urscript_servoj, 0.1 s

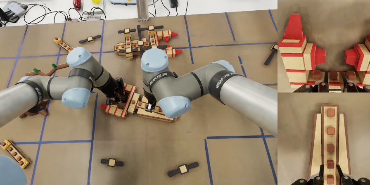R joints 112 -70 108 -125 -88 132, 447 -36 66, -6 1 -100, -94 34 6, 22. L joints -95 -113 -113 -50 69 286, 492 100 37, -12 -35 -93, 94 -33 0, 21. Camera 181 -18 786, 41 5 -91, -2 -100 -7
servoj([1.9563, -1.2190, 1.8820, -2.1898, -1.5400, 2.3000]) # right
rq_move(191) # right
servoj([-1.6573, -1.9638, -1.9701, -0.8795, 1.2067, 4.9911]) # left
rq_move(194) # left

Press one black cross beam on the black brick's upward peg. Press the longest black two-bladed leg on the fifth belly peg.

servoj([1.8281, -1.2737, 1.8765, -2.1303, -1.5513, 2.0773]) # right
rq_move(192) # right
servoj([-1.6996, -1.8342, -1.8952, -1.0655, 1.2280, 4.6606]) # left
rq_move(192) # left
